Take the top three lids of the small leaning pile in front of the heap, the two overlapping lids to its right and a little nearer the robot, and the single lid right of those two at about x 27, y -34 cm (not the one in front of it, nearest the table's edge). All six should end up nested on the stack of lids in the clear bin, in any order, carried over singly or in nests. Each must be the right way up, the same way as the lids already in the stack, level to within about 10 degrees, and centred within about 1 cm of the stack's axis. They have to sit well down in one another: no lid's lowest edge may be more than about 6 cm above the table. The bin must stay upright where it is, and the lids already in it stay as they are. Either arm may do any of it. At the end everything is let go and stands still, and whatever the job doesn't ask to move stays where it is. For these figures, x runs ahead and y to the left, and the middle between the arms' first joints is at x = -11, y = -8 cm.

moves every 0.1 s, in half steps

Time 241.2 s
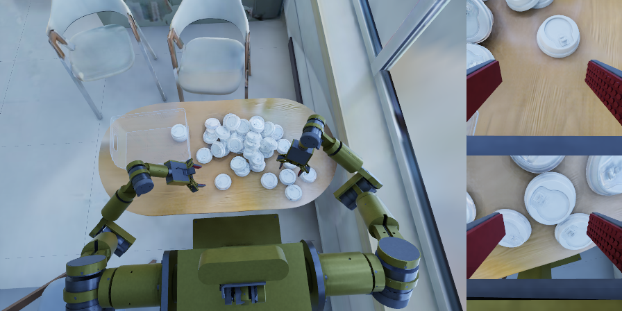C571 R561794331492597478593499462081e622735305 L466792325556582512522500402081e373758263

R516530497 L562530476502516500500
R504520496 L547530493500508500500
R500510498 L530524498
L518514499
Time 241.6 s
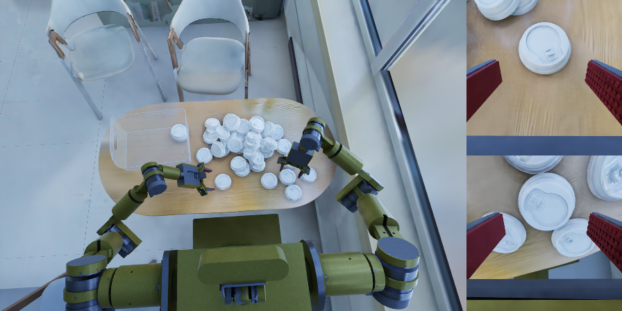C571 R562798330492597478593499463081e623737304 L475798323557582509516500401081e379760264

L508506500
hold
hold
hold
R500512496 L508506500
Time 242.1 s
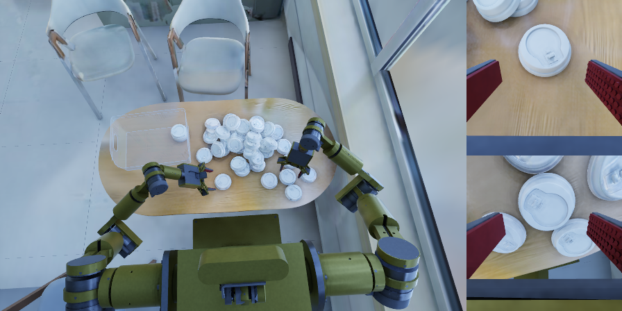C571 R562799330492597478593499463081e623737303 L476799323557582509516500401081e380760264

R498524494 L516512501
R499540490 L532520502
R499552488 L546530505
R501540490 L542530505
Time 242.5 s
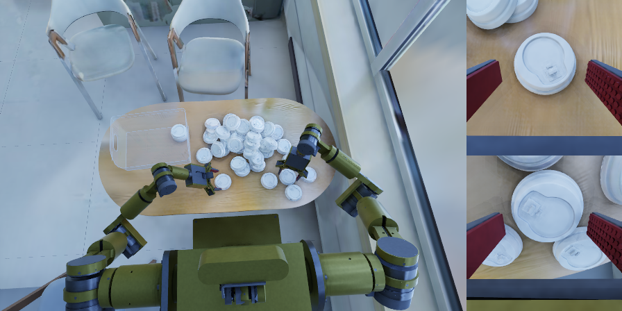C571 R562807329492597478593499463081e624740301 L483804324557582509516500401081e385761264

R500524494 L534526502
R500512498 L524518501
L516510501
R500500500500500500478 L506506500500500500478
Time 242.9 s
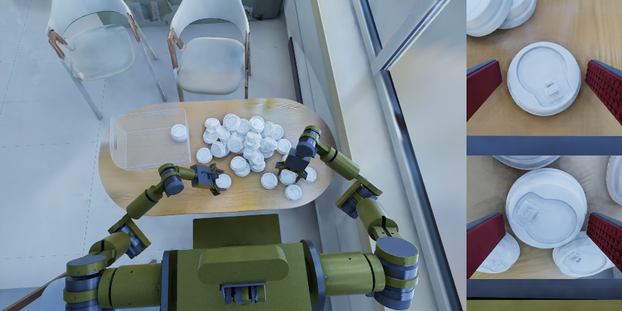C571 R562809328492597478593499463078e624742300 L488807324557582509516500401079e388762264

R500500500500500500478 L502502500500500500478
R500500500500500500484 L500500500500500500485
R500500500500500500489 L500500500500500500490
R500500500500500500489 L500500500500500500490
R500500500500500500489 L500500500500500500490
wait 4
R500488500 L500488500
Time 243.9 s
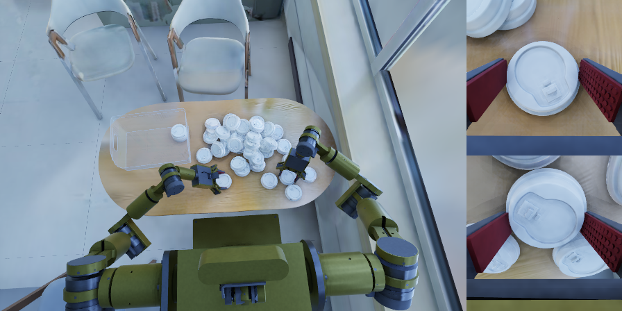C571 R562809328492597478593499463071e624742300 L488807324557582509516500401071e388762264

R500476500 L500478500
R494454498 L498452500
R490432499500502500490 L496428502
R460442496500512500490 L469424512500490498490
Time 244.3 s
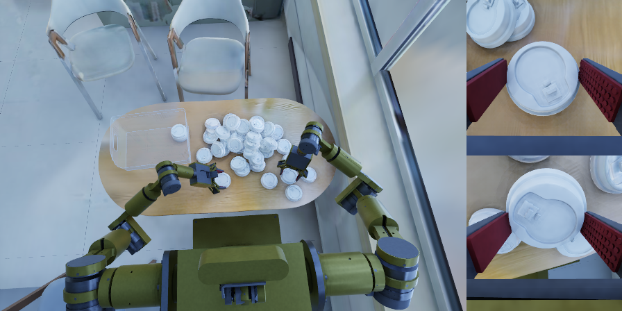C571 R560799328492597478592498460071e622739302 L486796324557582509517499401071e388760268

R430458492502522500490 L441426522500482498490
R401474484502528500490 L414440529496480500490
R385488481500534502490 L398452534490478501490
R377492478500536502490e405522488 L391458537490474501490
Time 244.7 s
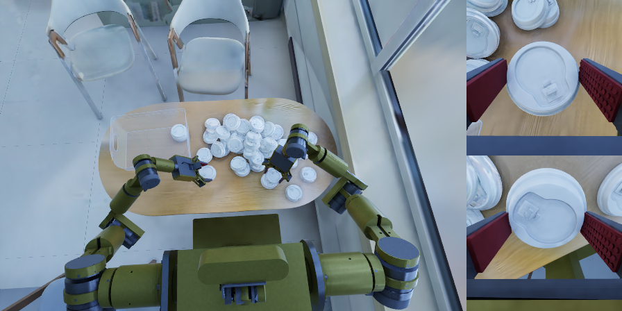C571 R542794325488597480582499442071e610739304 L470785329555582513530495405071e381756270

R377492478500536500490e401518486 L390460537492474502490
R373498480500534502490 L386474535492474502490
R375506484500532502490 L383482539494470502490
R378516491500528500490 L385494541498468504490
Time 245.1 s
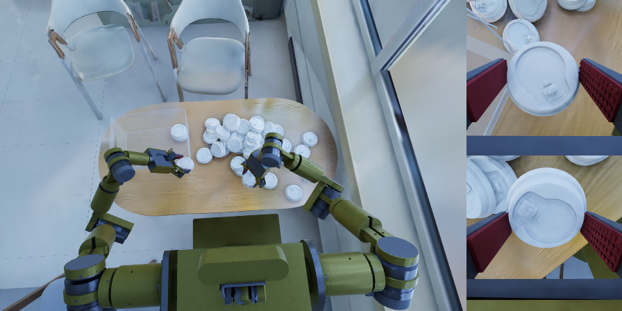C571 R512795322483597485560499420071e587741301 L442779338550584521552490415071e370752268

R380522499500526500490 L387504545502468504490
R394524499500522502490 L416512559512472503490e490516465
R408524500500520500490 L443518573520476503490e510528465
R428520502500516500490e454472499 L473526577514486501490
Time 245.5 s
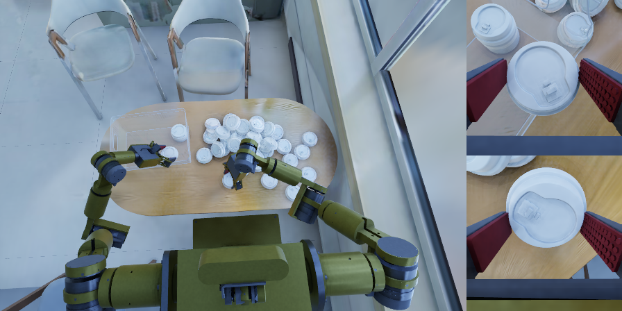C571 R490800322480597489545499411071e573738298 L425781353542583538568499427071e367754263

R442514500500510500490e475464514 L491530580506496500490
R466510504500508500490 L498528564
R480504503 L501522552
R492502502 L502514534
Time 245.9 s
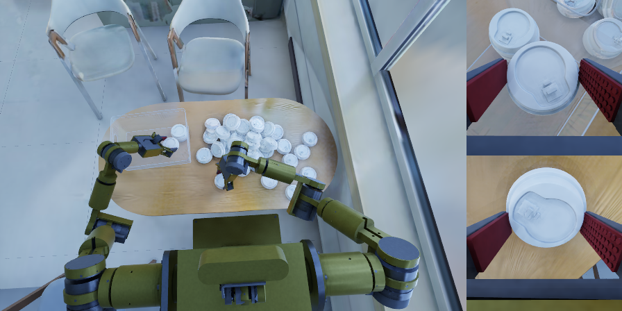C571 R483802322479597490541499409070e569733300 L424787366541582540569500428070e369753267

L501508520
L501504510
hold
hold
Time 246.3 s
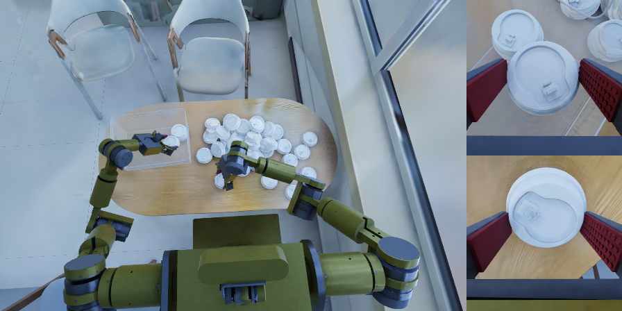C571 R483802322479597490541499409070e569733301 L425788368541582540569500428070e370752268

hold
R500508500 L503500510
R500516500 L505502518
R500522500 L512502541
R502524500 L520502561
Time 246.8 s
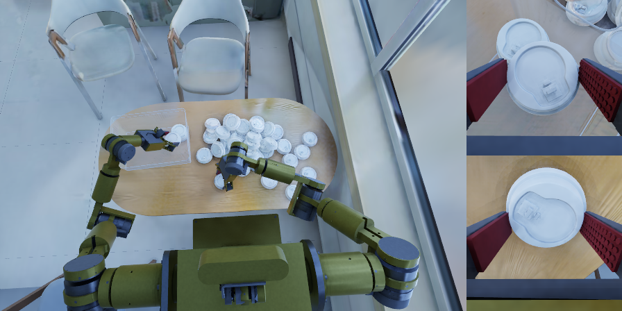C571 R483805322479597490540499408070e569733300 L426789374541582540569500428070e372750273

R502520500 L524502568
R502518500 L522504567
R500510500 L515516547
L508530527
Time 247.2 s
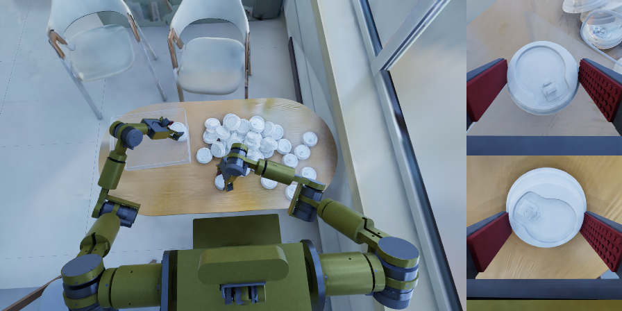C571 R483808323479597490540499408070e570734300 L430790386542581541569500428070e377745281

L503526510
L502518500
R500500500500500500514 L500510498500500500514
R500500500500500500513 L500502500500500500514
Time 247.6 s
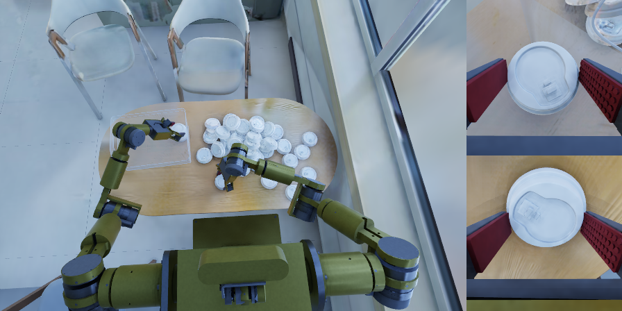C571 R483808323479597490540499408074e570734300 L431794387542582540569500428075e378745281

R500500500500500500511 L500500500500500500511
R500500500500500500505
hold
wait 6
R502488500 L496492494
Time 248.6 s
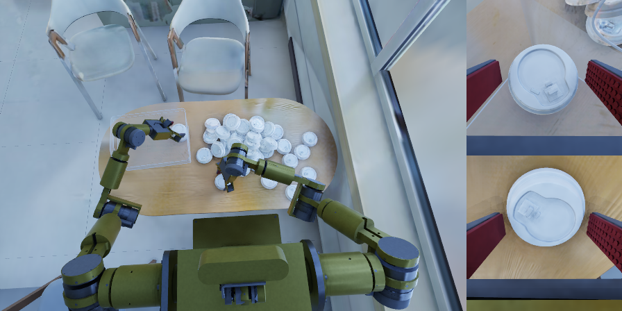C571 R483808322479597490540499409080e570734300 L431794387542582540569500428081e378746281

R504476500 L493482490
R518458499 L486470469
R532440502 L479460449
R564452502 L479468419
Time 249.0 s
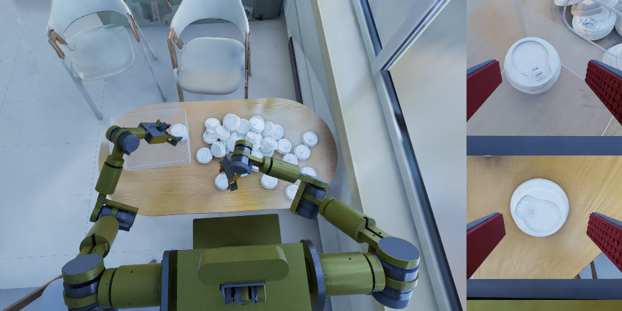C571 R489799322479597490541499409080e575734302 L429787378542582540569500427081e374748276

R596468500 L482478395
R616478503e580542497 L489484389
R620480503e581540491 L495482393
R620482503 L510484404492508500500
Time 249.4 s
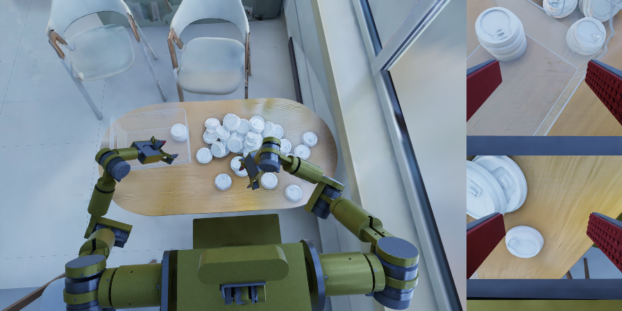C571 R513793323479597490541499409080e592741302 L427783354542582538568499426081e368755263

R624484510 L523488417484514499500
R623488518 L555502427488526497500
R623488522e579514485 L584516431494536496500e526514502
R623488524e573512482 L596526436500538498500e536522496
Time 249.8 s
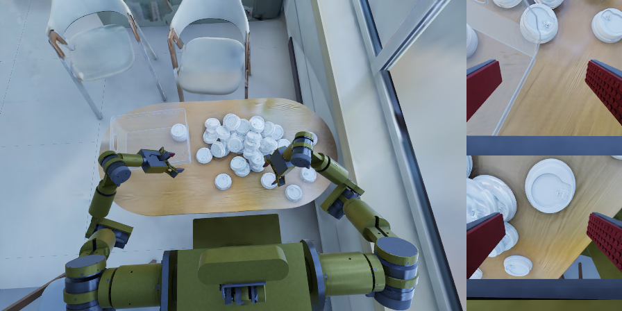C571 R537790326480597490541499409080e609745300 L437784340548584524554493416081e369755263

R621490523 L602532442504538496500
R623490524 L602534444508536496500
R623490524 L602534446510532499500
R609490523 L589532453508528500500
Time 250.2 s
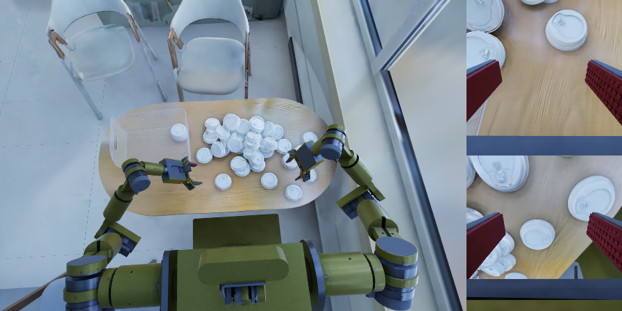C571 R566787331479597490541499409080e628744296 L462791327556582514526499404081e377760261

R597492520 L579530461504526500500
R577494515e537496484 L561530478502516500500
R562494510e523498487 L547530491500508500500
R538496508 L530522496
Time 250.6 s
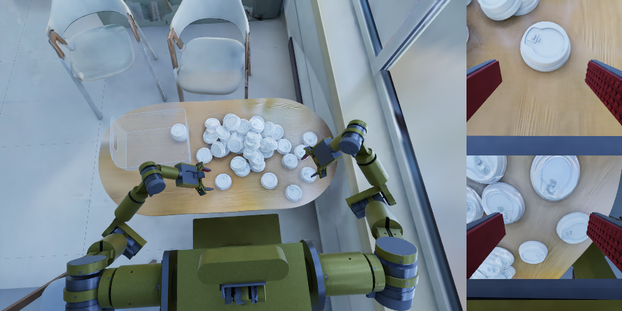C571 R581785334479597490541499409080e637742293 L474797323557582509516500401081e383762262

R524498505 L518514501
R512498501 L508506500
R504500500
hold
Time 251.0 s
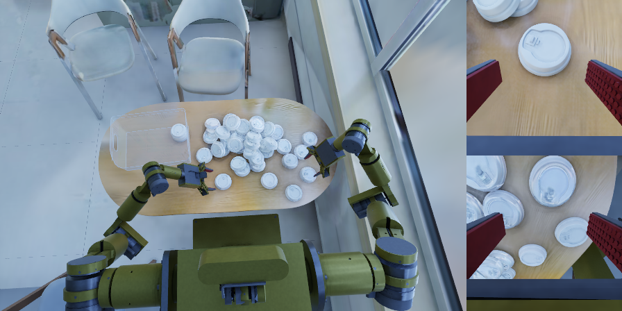C571 R583785334479597490540499409080e638742292 L476799323557582509515500401081e384762262

hold
L508506502
L516510503
L532520502
L546528503
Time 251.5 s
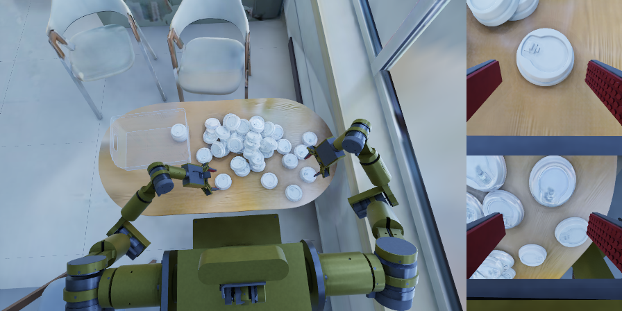C571 R583785334479597490540499409080e638742292 L481802324557582509516500401081e388763262

L544528503
L536526502
L524518501
L514512501
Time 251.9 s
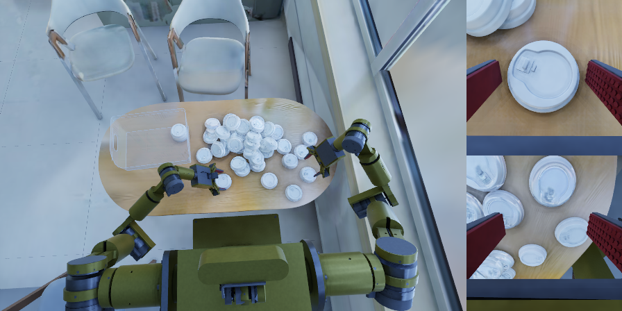C571 R583785334479597490540499409080e638742292 L487807324557582509516500401081e392764262

L506506500500500500478
L502500500500500500478
L500500500500500500485
L500500500500500500490
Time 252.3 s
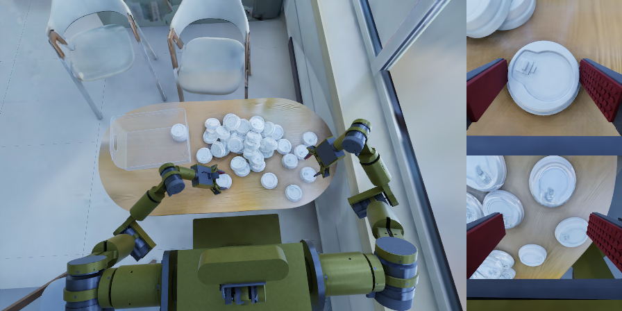C571 R583785334479597490540499409080e638742292 L488807324557582509516500401070e393764262

L500500500500500500490
L500500500500500500490
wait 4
L500490500
L500478500
L498450502
L498428502500498500490
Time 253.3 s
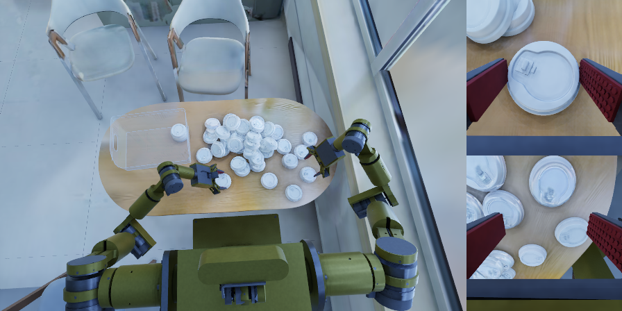C571 R583785334479597490540499409080e638742292 L487800324556582508516499401070e393763265

L469424512502490500490
L441428522502482498490
L416440529494478500490
L398452532490478499490
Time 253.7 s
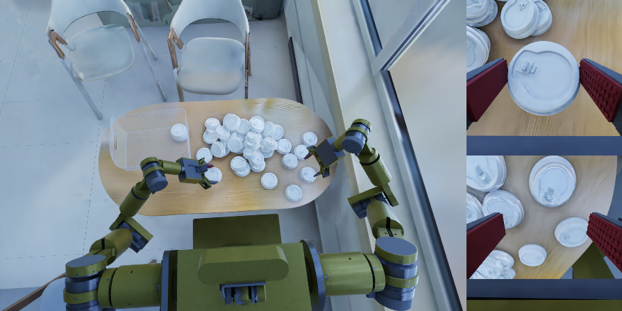C571 R583785334479597490540499409080e638742292 L477787327556582513526497404070e390760268

L391456537492476500490
L390464537490474501490
L388472537492474504490
L386482537494472504490
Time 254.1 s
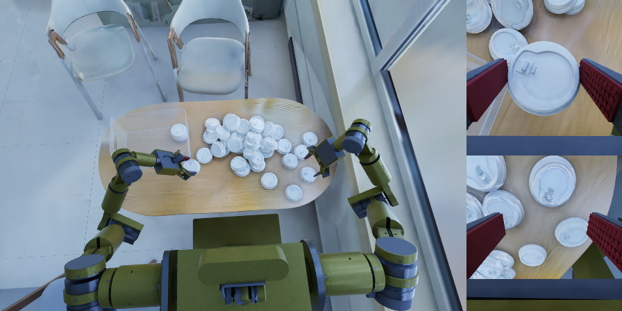C571 R583785334479597490540499409080e638742292 L449779336551584518547490412070e379756269

L385494541498470502490
L387504545502468504490
L414512559512470503490e490514469
L441518573520474501490e508526462
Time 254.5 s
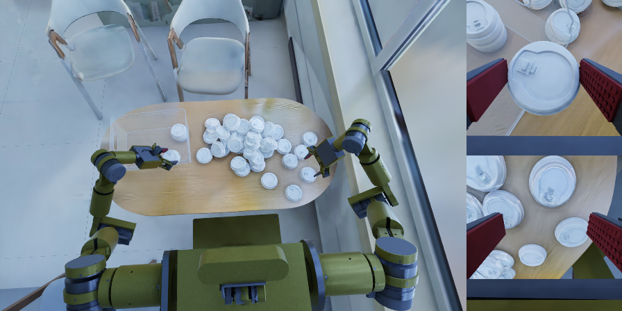C571 R583785334479597490540499409080e638742292 L427780349543583534566497425070e372756265

L471524576512486501490
L493528576504496500490
L498522568
L501518554
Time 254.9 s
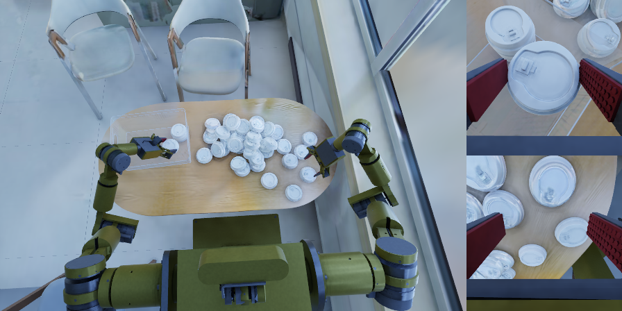C571 R583785334479597490540499409080e638742292 L425785364542582540570499428070e374755266

L500512534
L499506520
L501502510
hold
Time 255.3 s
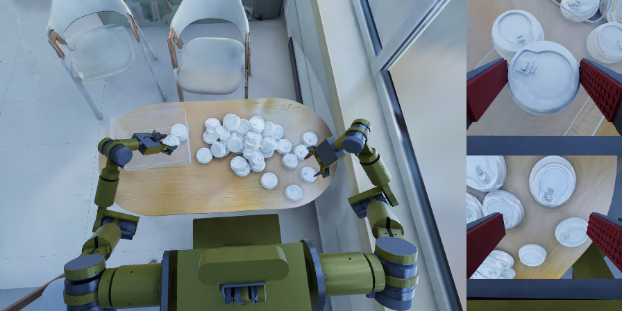C571 R583785334479597490540499409080e638742292 L425787368542582539570499428070e375754269

hold
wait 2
L501500510
L505502518
L514502541
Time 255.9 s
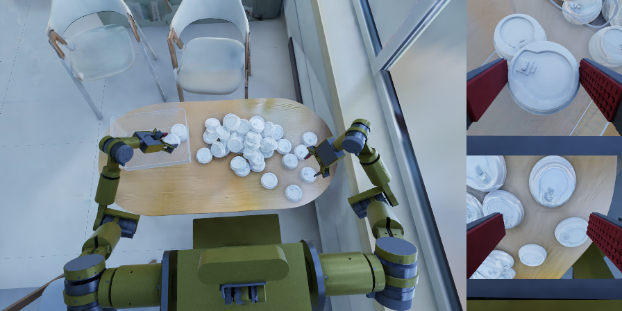C571 R583785334479597490540499409080e638742292 L426787371542582539570499428070e376753272

L518502561
L520502567
L522504567
L515516545
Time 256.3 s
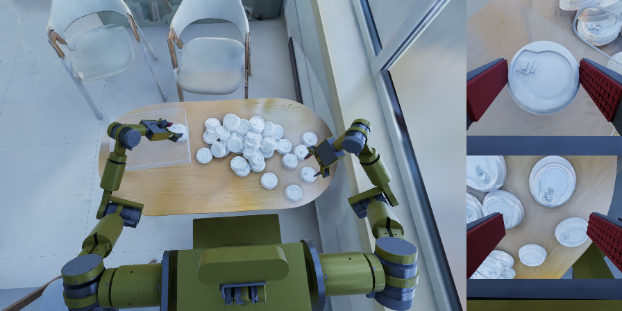C571 R583785334479597490540499409080e638742292 L430788385542582540570499428070e380747280

L509528525
L503526510
L502518502
L500508500500500500514
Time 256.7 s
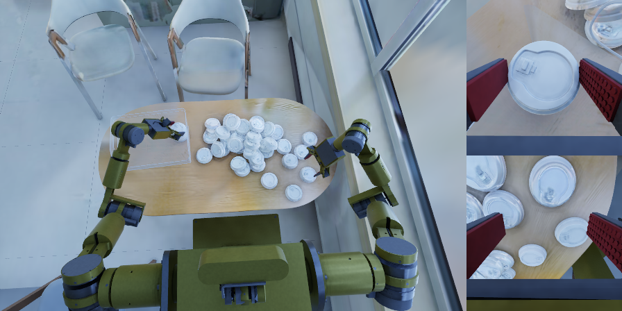C571 R583785334479597490540499409080e638742292 L431792388542582540570500428070e382746281

L500502498500500500514
L500502500500500500511
hold
hold
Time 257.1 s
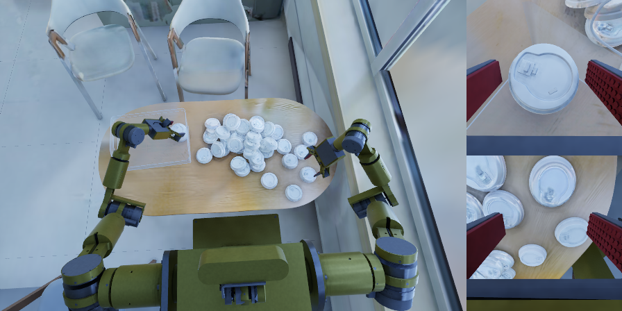C571 R583785334479597490540499409080e638742292 L430793387542582540570500428081e382747281

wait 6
L496490494
L491480485
L484468461502500498500
L480460441504500496500
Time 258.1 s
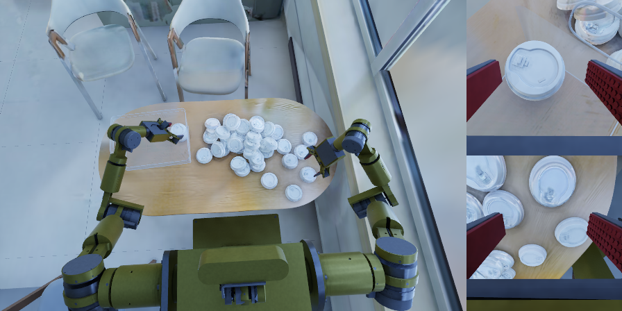C571 R583785334479597490540499409080e638742292 L429788381543581540569500427081e379749277

L480470409506500494500
L483480385509500491500
L491486379504506492500
L497484380498512494500
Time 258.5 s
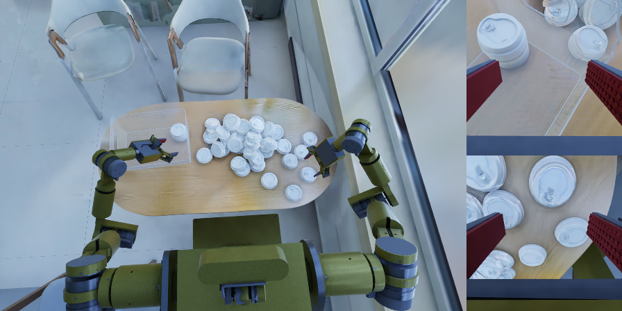C571 R583785334479597490540499409080e638742292 L427782357549577542566499425081e373759261

L524482397490520495500
L549480415484526499500
L584486437486526499500
L613490457490522499500e555502543
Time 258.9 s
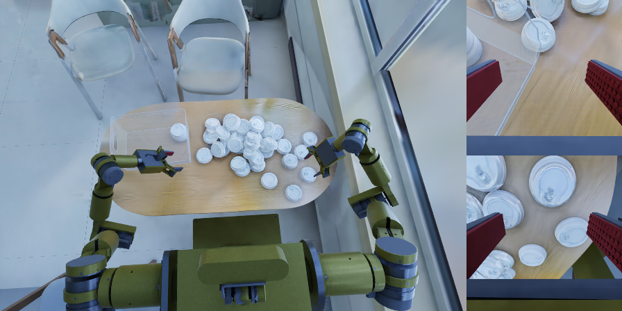C571 R583785334479597490540499409080e638742292 L436780341555579527554491416081e372758261

L624498466494518500500e572510536
L628504474498514498500
L628512476502512500500
L628518478506510500500
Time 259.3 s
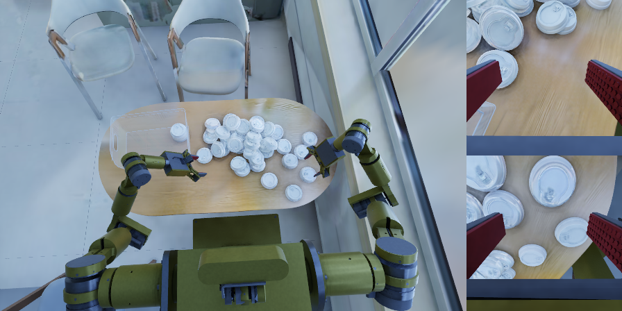C571 R583785334479597490540499409080e638742292 L467781334558579519543490410081e389760267

L627522480512508501500
L625522482514508501500
L627524480512520499500
L627526484510528499500
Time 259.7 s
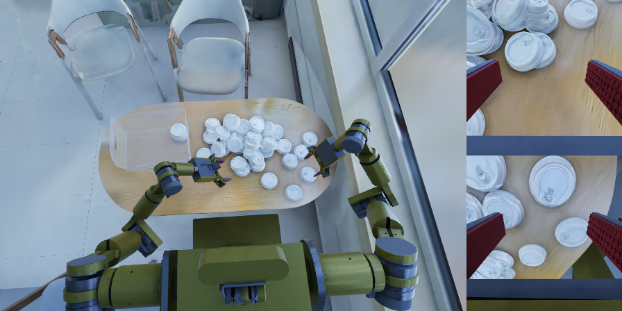C571 R583785334479597490540499409080e638742292 L495786331560577520533498406081e402762267

L623528490504538498500
L623530492500550496500
L609526495500546496500e531440576
L596522496500540498500e536432574
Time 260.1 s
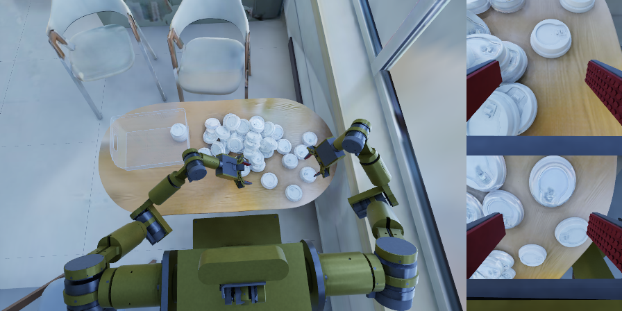C571 R583785334479597490540499409080e638742292 L519792328566575501503499400081e410755277

L570526500502526500500
L554528499500510500500
L536522496
L520514495e499488512
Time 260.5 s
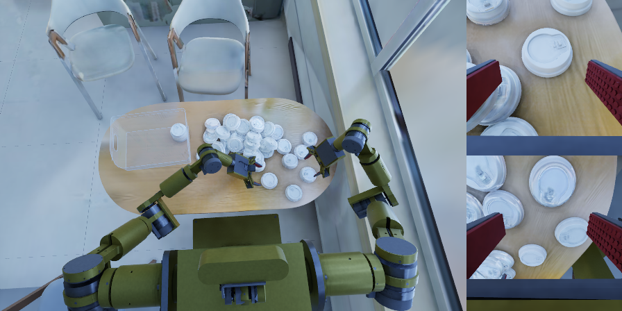C571 R583785334479597490540499409080e638742292 L532797327566575493490500401081e418748283

L508508498e491490511
hold
hold
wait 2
L506506498
